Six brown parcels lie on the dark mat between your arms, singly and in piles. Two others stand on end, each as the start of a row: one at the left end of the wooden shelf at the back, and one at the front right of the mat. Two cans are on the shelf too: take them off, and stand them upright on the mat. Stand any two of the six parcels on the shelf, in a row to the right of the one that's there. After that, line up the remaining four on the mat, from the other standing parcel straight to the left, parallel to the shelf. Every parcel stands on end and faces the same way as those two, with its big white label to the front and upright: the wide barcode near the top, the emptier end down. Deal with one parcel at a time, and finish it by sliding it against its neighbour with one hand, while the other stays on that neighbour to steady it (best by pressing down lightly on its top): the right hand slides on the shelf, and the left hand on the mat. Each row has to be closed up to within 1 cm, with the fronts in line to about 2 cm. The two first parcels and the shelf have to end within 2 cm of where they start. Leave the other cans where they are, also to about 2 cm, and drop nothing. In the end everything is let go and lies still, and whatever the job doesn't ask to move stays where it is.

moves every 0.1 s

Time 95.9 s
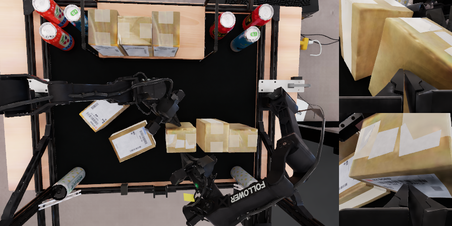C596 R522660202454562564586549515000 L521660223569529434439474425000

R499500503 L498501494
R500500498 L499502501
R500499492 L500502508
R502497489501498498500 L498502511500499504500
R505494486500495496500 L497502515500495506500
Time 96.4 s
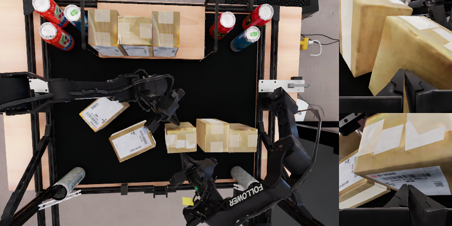C596 R522659199454562564587547516000 L520660225567531432439471426000

R512485483501485491500 L489505520501487515500
R519477482502477486500 L480507523502481522500
R524472494507473482500 L470507517504480525514
R526474506511473480500 L464507510505481525510
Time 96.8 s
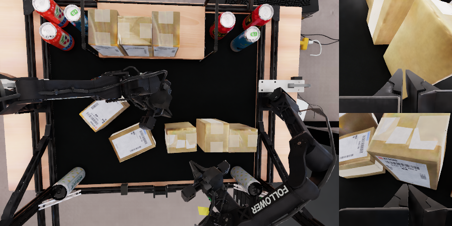C596 R530650195450568553585527545000 L511662233569553451468461413007

R526478519514475480500 L465502498505485521527
R526482524515476481500 L469500491505488517519
R528488527515477480500 L479497480506491512517
R529492529515476479500 L485497473506493509507
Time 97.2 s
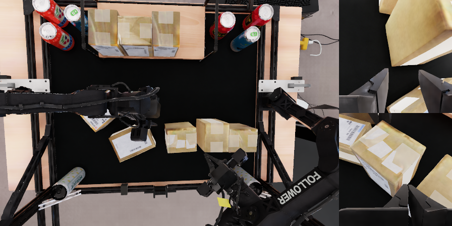C596 R540642205452572551568493573000 L500661227562571466490464407033

R529502527514477479500 L499501469504494505500
R527509525512480480500 L508507467502494503500
R521512519509486483500 L513513471501494502500
R516511513506489487500 L512515477501495502500
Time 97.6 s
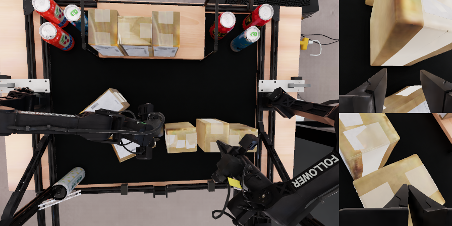C596 R550645214459576551543466584000 L503664215561575473499467406034

R509513507503494493500 L508511487
R504515503502498497500 L503506494
R501514500 L500503499
R501511500
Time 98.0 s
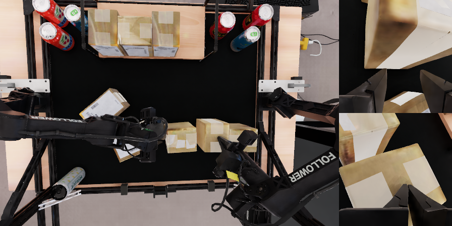C596 R552650216461576552539463584000 L504666213561575475501468405034

R501506500
R501503500
hold
hold
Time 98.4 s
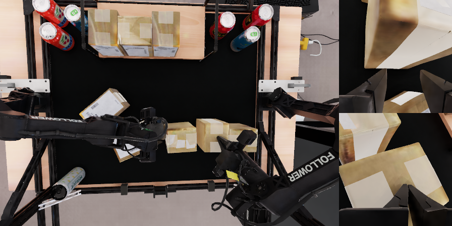C596 R552651216460576552539463584000 L504666213561575475501468405034

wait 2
L504499499
L508500500
L512499499
L511500499
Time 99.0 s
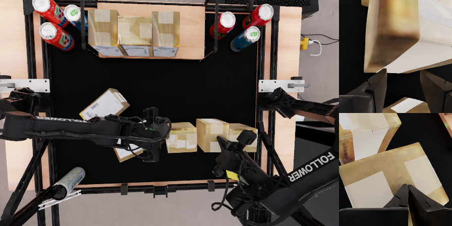C596 R552651216460576552539463584000 L507667213560576475502468405034

L515498498
L518498497
L516498498
L512500499
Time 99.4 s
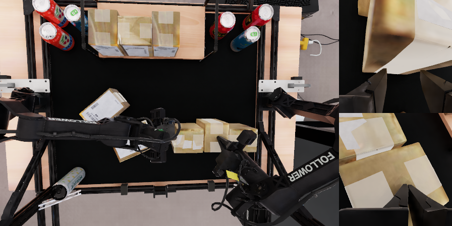C596 R552651216460576552539463584000 L513667212560576475501468405034

L509499499
L507499499
L504499500
L502499500
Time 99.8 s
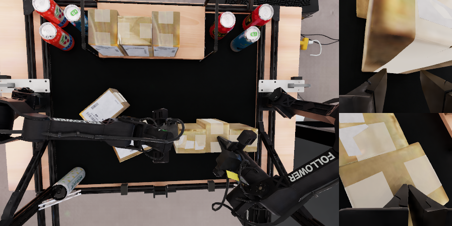C596 R552651216460576552538463584000 L515667212559576474501467406034

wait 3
L502498500
L502498500
hold
R499494500 L496499500
R499487500 L491499500
R495485498499501502500 L489500502
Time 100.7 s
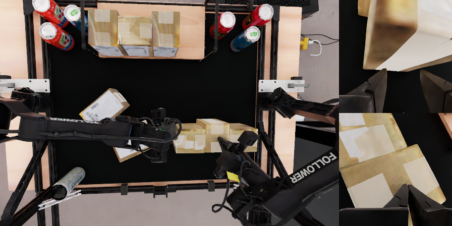C596 R552648215461576551539463584000 L513667212560576475501468405034

R493487496498501503500 L489501503501501502500
R481486488496505509500 L487501510504505506500
R470485480494509514500 L485500517506507510500
R456488472491515521500 L482499524508512513500
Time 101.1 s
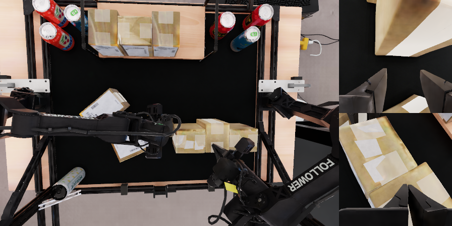C596 R543643209455574550551475582000 L507667217550583475498473404034

R448491467489518524500 L480497529509515514500
R444501467487520525500 L479495530508518514487
R443508469487520525500 L479496529507520514487
R444518476488520523500 L477493526502522513477
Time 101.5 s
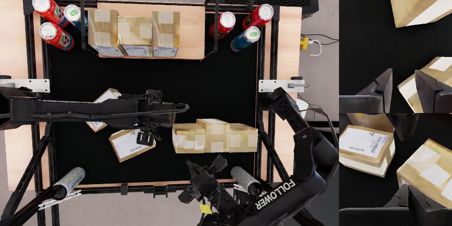C596 R521645196445565552574509567000 L498665229526593473477479405019

R445523482488521523500 L473493523498524514484
R448526490490520522500 L469494515491523514485
R450528495491518521500 L467495508485521515495
R459532502495515517500 L468498498480517515500
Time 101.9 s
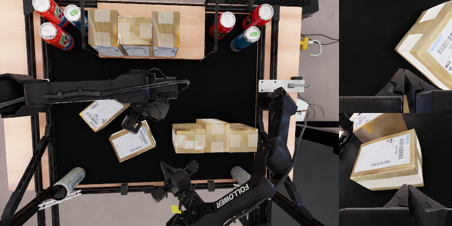C596 R503655192442556559581537545000 L488663234501591458458462418000

R466533506497513514500 L469501490478514515500
R480542513502510507500 L472506484479510515500
R490548517505508502500 L476508481480507514500
R496537514505506499500 L485508486486503510500
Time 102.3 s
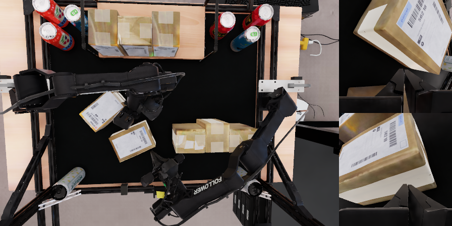C596 R494674198446548569583546533000 L476665228476570433458430442000

R499522509503503500500 L493507491491502505500
R500506503 L498504496496501501500
L501502499
R499498500
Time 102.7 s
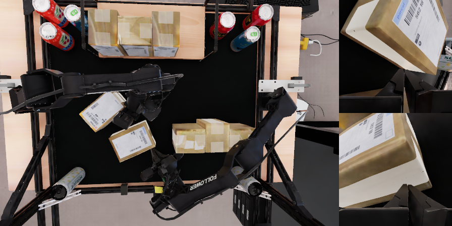C596 R494678200447547570583545532000 L475666226474565429460426446000

hold
hold
hold
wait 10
R501495496500497496500 L505496504502499497500
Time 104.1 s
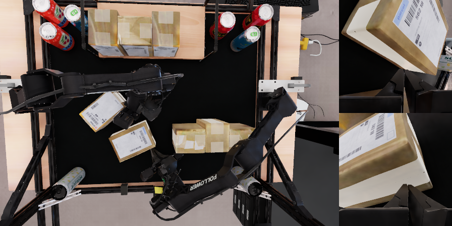C596 R494678199447547570583545533000 L475666226474566429459426446000

R503489490500494493500 L510493508503499493500
R508479479503484484500 L518489515506499488500
R512472473507476477500 L522488519507498486500
R513472475513469472500 L520492517507497489500
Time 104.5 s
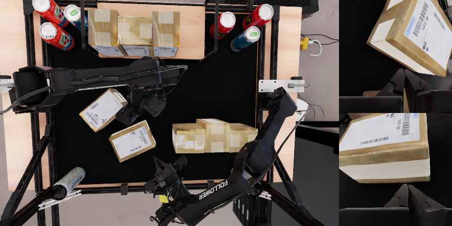C596 R497669191444557560580521555000 L482662232486574434450438440000

R512476481517468472500 L516497514506496493500
R511481490521468472500 L510501509504497497500
R510485496522468472500 L508503507503497499500
R509489502524468472500 L505504506502497501500
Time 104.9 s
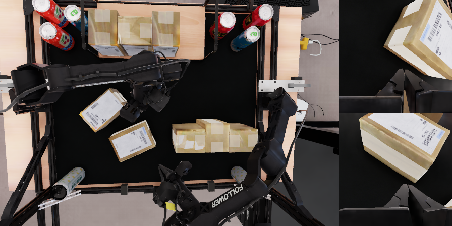C596 R501662187443564551547474584000 L486663236492578438451443434000

R507492506525468473500 L505506504502498501500
R506497509526469473500 L504507503502497502500
R506499510526470473500 L504506504501497502500
R504503511526469474500 L502508503501497503500
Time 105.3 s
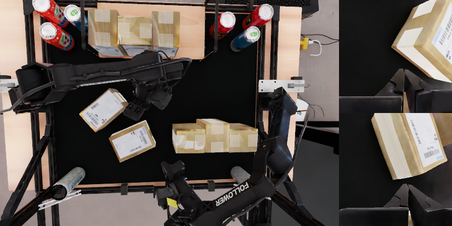C596 R504660190446567550499440580000 L488665237493579439454443431000

R502506511527469475500 L501508502501498503500
R495512510525473479500 L498509497499500503500
R490516509522476483500 L495510494497501504500
R480520506513487495500 L486512486493504507500
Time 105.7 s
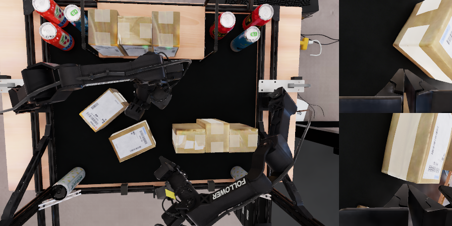C596 R501665194446566552451425544000 L487669236489577438458439433000

R472523504505495504500 L478512479491507508500
R469520501496504513500 L472511476489508509500
R470517499491507516500 L469510476489508510500
R479511502492507512500 L478506481492505507500
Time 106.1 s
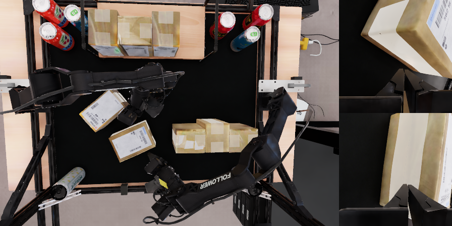C596 R490673195438560551465421550000 L476673227474565429459426447000

R486506504494505508500 L488504486495503505500
R492502508497502503500 L498501488498501502500
R494501511 L503500487
R496501511 L504499490
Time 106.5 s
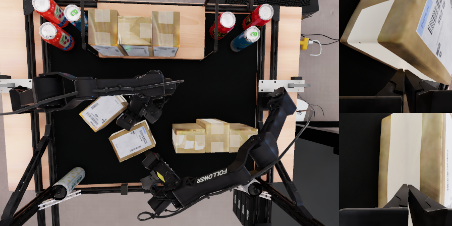C596 R487674197437559550469422554000 L475674223471563428461423449000

R497498508 L503499494
R498499508 L501499497
R498500509 L501499496
R497499510 L500498496
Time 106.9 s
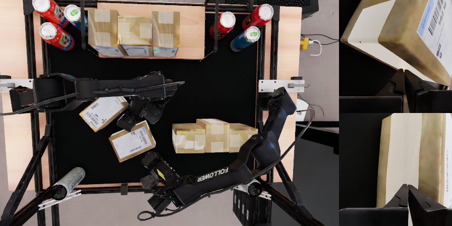C596 R486674198436560548468423554000 L476674222470563429461424449000

R497497510 L501498496
R498492509 L500492496
R498487508 L500486496
R498477508511497497500 L498477495498499491500
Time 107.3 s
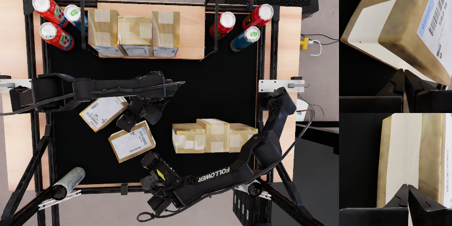C596 R486671198436560548466422553000 L475670222471564429460424448000

R499470506519491493500 L497471493498498483500
R499476506520491493500 L497477492498498483500
R500486506516493494500 L497486493499499486500
R499493507508498498500 L498494495499500492500
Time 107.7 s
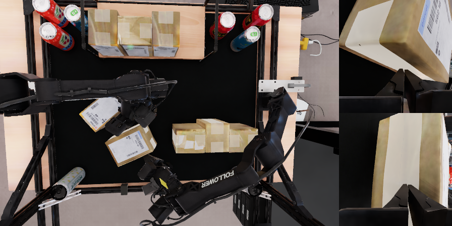C596 R486664197434555552453416529000 L474663221486569429447434447000

R498497507503501500500 L499497496499500497500
R498498507 L500498496
R498497508 L501498496
R498498508 L501498496
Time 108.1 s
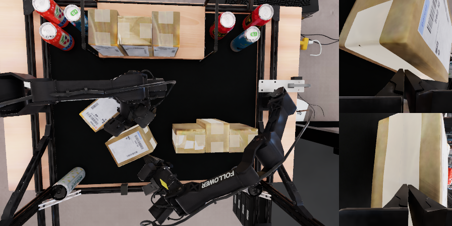C596 R487664197434554552453416528000 L474663221487569429447434447000

R498499507 L501498496
R498498507 L500498497
R498498507 L500498496
R498494506507498497500 L498496495499501494500
R499492504513494494500 L496493495500500488500
R499488502523488488500 L494487490503501476500
R499486500529484484500 L492485487505502469500
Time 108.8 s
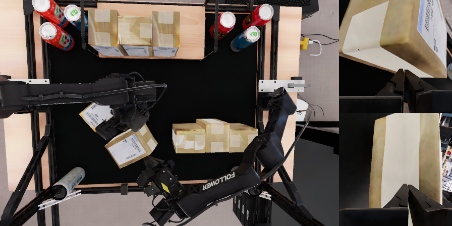C596 R487660197433550554442419503000 L472659219502572431433450445000

R498485498531482481500 L491485483509504466500
R498486497530481480500 L491487482511506466500
R498489497528480478500 L491489481515509466500
R498491496527479477500 L492490480517511468500
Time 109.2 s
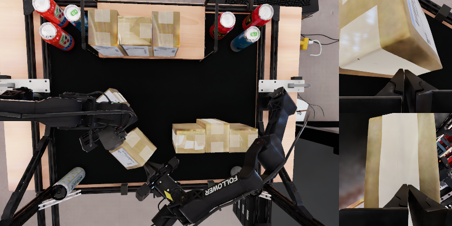C596 R487656193431548553428448454000 L468655212530577444415495448000

R497492496524479476500 L492493480519512470500
R497495496523478475500 L493494480519514471500
R497498497521476475500 L494498481520515474500
R497504497520475475500 L495501482521515476500
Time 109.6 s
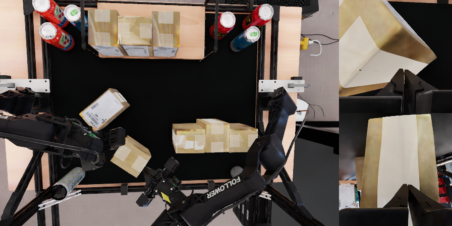C596 R486655189432558545440491421000 L465655204548577458412539472000

R498511499515480480500 L497510486516511482500
R498517500510486485500 L499516489511509486500
R497518502505494493500 L500517494505504493500
R497516503 L501515498502501497500
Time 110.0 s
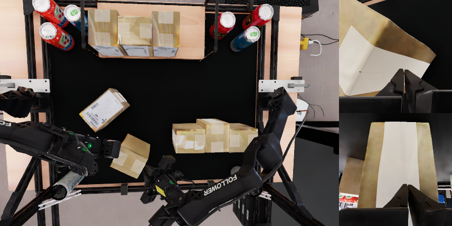C596 R487661188436565540456512411000 L464660201554575463417555490000

R497511504 L502510499
R497508504 L502508499
R498505504 L502503499
R498501505
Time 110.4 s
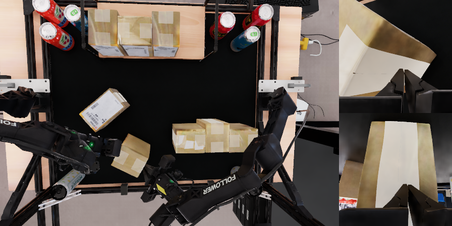C596 R487664188435564540456511411000 L464664201555575462417555489000

R498502506
R497501505
R498501504
R497501505
